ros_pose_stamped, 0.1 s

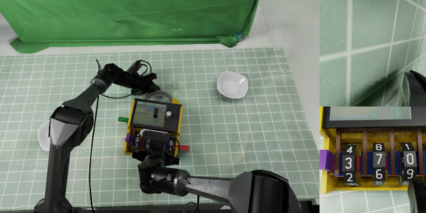R 208 3 88, 51 -7 -86, -14 -99 -1, 0. L 490 10 22, 12 -75 -65, 11 -64 76, 0. Camera -1 -1 860, 44 0 -90, 0 -100 0
right_pose: {position: {x: 0.2077, y: 0.0034, z: 0.0882}, orientation: {x: 0.961, y: -0.071, z: 0.266, w: 0.016}}
right_gripper: {position: 0.0000}
left_pose: {position: {x: 0.4897, y: 0.0098, z: 0.0215}, orientation: {x: 0.905, y: 0.075, z: 0.032, w: 0.418}}
left_gripper: {position: 0.0000}

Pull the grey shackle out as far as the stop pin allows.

left_pose: {position: {x: 0.4844, y: 0.0025, z: 0.0230}, orientation: {x: 0.904, y: 0.064, z: 0.020, w: 0.422}}
